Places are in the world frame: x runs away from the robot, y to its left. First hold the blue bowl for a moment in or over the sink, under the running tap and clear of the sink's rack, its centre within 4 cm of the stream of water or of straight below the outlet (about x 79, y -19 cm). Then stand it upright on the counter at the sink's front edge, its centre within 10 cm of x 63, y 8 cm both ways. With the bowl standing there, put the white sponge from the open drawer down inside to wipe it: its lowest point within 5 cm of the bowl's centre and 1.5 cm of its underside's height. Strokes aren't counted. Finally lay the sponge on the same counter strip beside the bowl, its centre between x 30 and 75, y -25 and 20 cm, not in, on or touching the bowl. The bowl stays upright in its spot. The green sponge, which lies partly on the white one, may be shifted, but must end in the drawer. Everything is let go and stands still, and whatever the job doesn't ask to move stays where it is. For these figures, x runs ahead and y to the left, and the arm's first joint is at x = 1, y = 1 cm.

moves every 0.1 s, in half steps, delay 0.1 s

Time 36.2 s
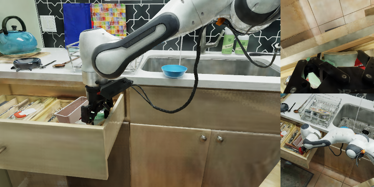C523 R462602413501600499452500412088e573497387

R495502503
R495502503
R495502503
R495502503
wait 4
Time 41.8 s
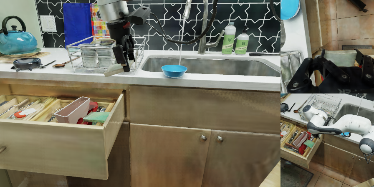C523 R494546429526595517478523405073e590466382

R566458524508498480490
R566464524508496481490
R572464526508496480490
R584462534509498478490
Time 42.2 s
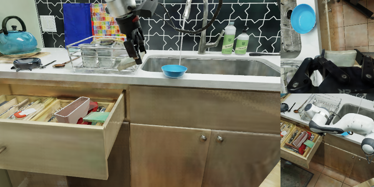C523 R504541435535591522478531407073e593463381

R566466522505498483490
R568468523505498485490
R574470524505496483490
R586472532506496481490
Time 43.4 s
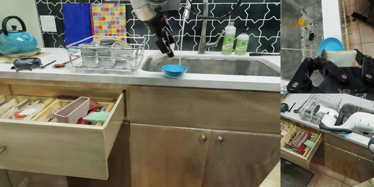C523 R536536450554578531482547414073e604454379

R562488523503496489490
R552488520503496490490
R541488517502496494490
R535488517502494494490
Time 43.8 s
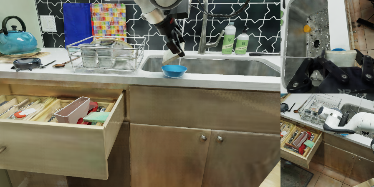C523 R547536454560573533484551416073e607452378

R529490515501494496490
R521490513501494496490
R516490511501494498490
R509490511
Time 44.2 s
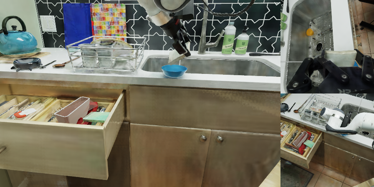C523 R553536456563570534486554417073e609450377

R507490511500494500490
R507490511501494498490
R507490511
R502490507
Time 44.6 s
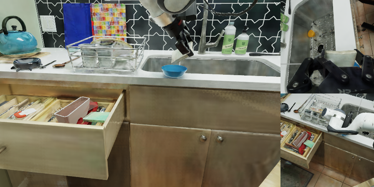C523 R556536458564568535487555418073e610450377

R496490505
R491488503
R489488503
R486488504
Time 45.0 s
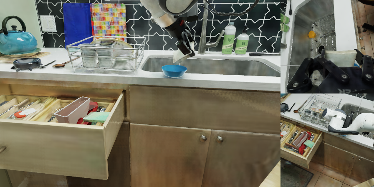C523 R557536458564568535487555418073e611449377

R486490504
R486490504
R486490504
R487490502
R489490503
R491492502
R491494502
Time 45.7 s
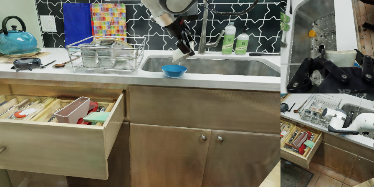C523 R556536458563568536487555418073e611449376

R493494502
R493494502
R493494502
R493496502
R494496500
R494496500
R494496500
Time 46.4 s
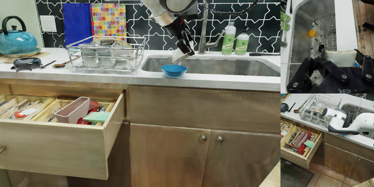C523 R556535458563569536488555417073e611449376

R494496500
R494496500
R494496500
R494498500
R496498501
R496498501
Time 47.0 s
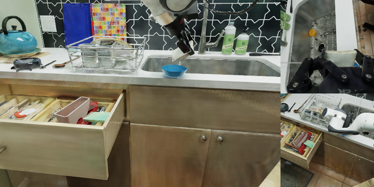C523 R556535458563569537489555417073e611449376

R498500501
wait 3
R499518502
R499536502
R499552502
R500562500
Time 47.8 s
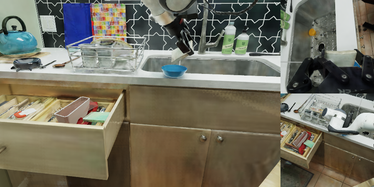C523 R555536458562569537489554417073e611449376

R502558501
R502552499
R502544499
R502534499
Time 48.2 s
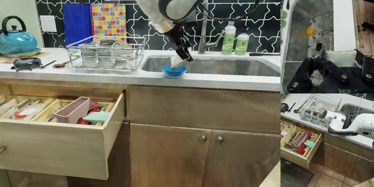C523 R555542458562569536490553416073e610450378

R500530500504504501490
R496528501504504501490
R496526501504504501490
R491524502504504499490
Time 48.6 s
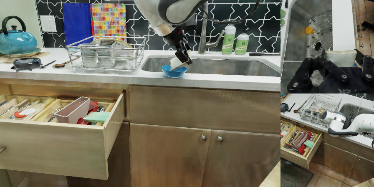C523 R555545458562569536490553416073e609451379

R487522502504504499490
R487518502504504499490
R487514502504504501490
R489512503504506501490
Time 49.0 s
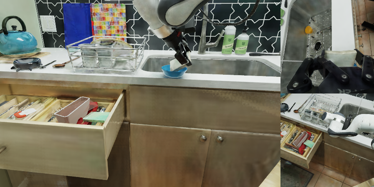C523 R554546458562569536490553416073e608452379

R491510503504506501490
R493510504504506501490
R493512502504506501490
R493512502504504499490
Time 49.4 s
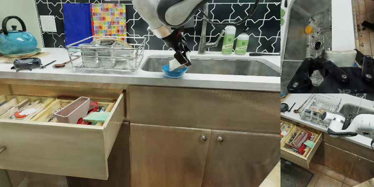C523 R554546458562569536490553416073e608452379

R493512502
R493512502
R493512502
R494510500
R494510500
R496506501
R496502501
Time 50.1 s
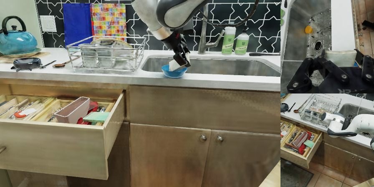C523 R553548459563569536489554416073e607452380

hold
hold
hold
hold
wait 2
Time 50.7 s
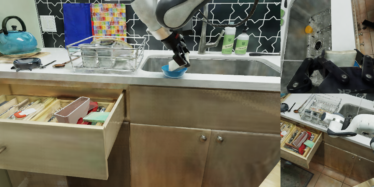C523 R553548459563569537489554417073e607453380

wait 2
R504498499
R504498499
R507488498492498512490
R509480497486494527490
R514474496478490539490
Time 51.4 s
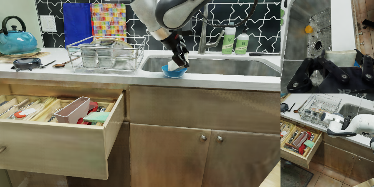C523 R552548459561570537488554417073e608452380

R524468490472486546490
R544472484470486550490
R558480480472484550490
R578498477472484552490
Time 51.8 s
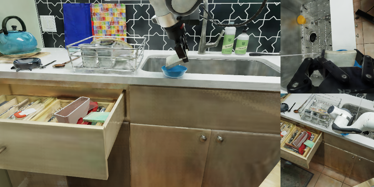C523 R552544462545584531482542411073e616447377

R591512475474482553490
R602522474474484553490
R606526473476484551490
R602526472478484552490
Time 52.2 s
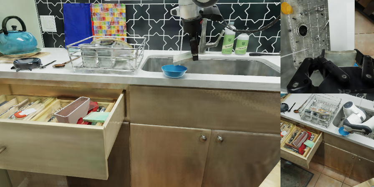C523 R563546462523595520481525405073e629442370

R595524474480484552490
R583530475483486549490
R574538476484486545490
R553548476492490535490
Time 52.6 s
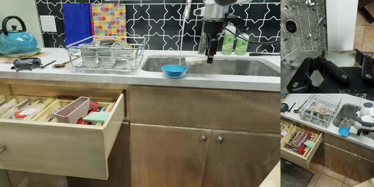C523 R577551462500600509483508402073e638440364

R535552479496494526490
R520548481499496518490
R512536483500496513490
R507530490503498511490
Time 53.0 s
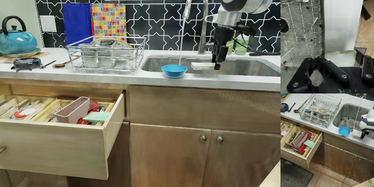C523 R583558460490599504485502401073e640440364

R506528495503498511490
R504526495503500511490
R505526497502500509490
R503520497502500509490
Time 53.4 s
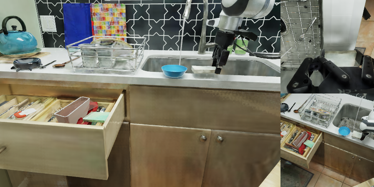C523 R583562459489599503486502401073e640440365

R503520497503500509490
R501520498503500509490
R501520496504500507490
R501514496504500507490
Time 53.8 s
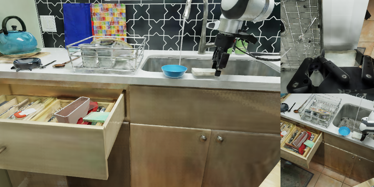C523 R583564459488599503486501401073e639440366

R501510496504500507490
R501504496504500507516
R503502497502500507516
R503502497502502507516
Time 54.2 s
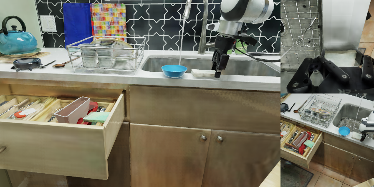C523 R583565459488599503487502401076e639440367

R503502497502502507510
R501502496502502507500
R501502496502500507500
R501502496502502507500
R501502496502502507500
R501502496502502507500
R501502496502502507500
R501502496502502507500
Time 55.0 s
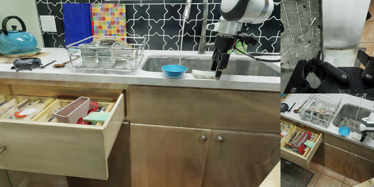C523 R583565459488599503486501401088e639440367

R503502497502500507500
R503500497
R503498497
R501496496
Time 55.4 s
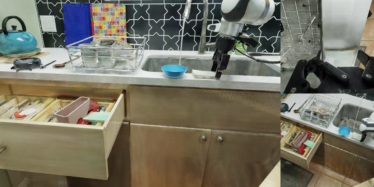C523 R583566459486599503486501401088e639440367

R501496496
R501496496
R501494496
R501494496
R501494496
R501494496
R501494496
R501494496
R501494496
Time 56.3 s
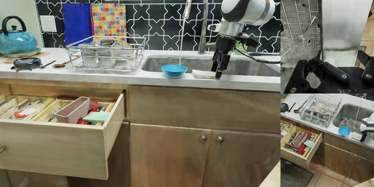C523 R583566459485599504486502401088e639440367

R501496496
R501496498
hold
hold
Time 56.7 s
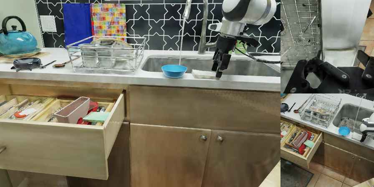C523 R584566459485599504486502401088e640440365

R507454498
R514408496
R521364492
R530336490
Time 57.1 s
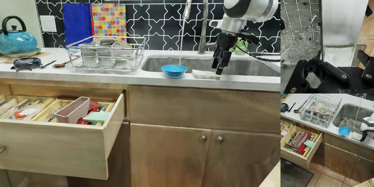C523 R583558459482598504487502401088e643440361

R531372493500502494500
R528422496498504491500
R523470499498504491500
R520498502495504488500
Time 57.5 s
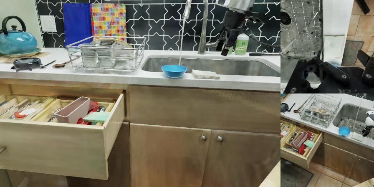C523 R585542457480598506488503401088e650440353

R519508506495504488500
R519508506495504488500
R519506508497504489500
R519506508497504489500
R519506508497504489500
R519506508497504489500
R519506508497504489500
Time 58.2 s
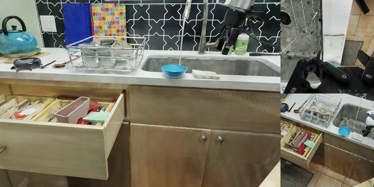C523 R585541457480598506488503401088e650440352

R515506507497504491500
R507504506496502493500
R500500506
R498498508
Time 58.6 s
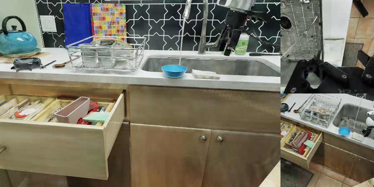C523 R588543457483599505486502401088e650440353

R496496507
R496496507
R496496507
R496496505
R496496505
R496496505
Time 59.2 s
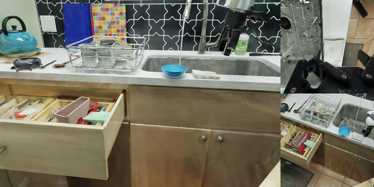C523 R588543457484599504486502401088e650439353

R496496505
R497498503
R497498503
hold
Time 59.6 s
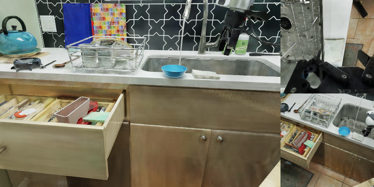C523 R587542458484599504486502401088e649439354

hold
hold
hold
hold
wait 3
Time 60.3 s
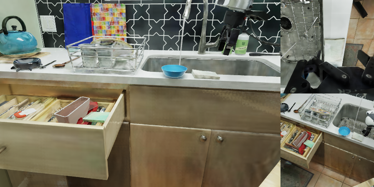C523 R587542458485599504486502401088e649439354

hold
hold
hold
hold
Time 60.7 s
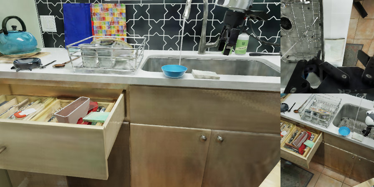C523 R587542458485599504486502401088e649439354

hold
hold
hold
hold
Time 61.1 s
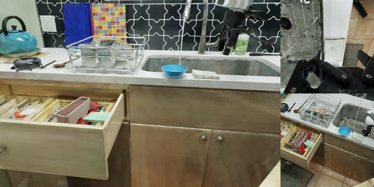C523 R587542458485599504486502401088e649439354

done
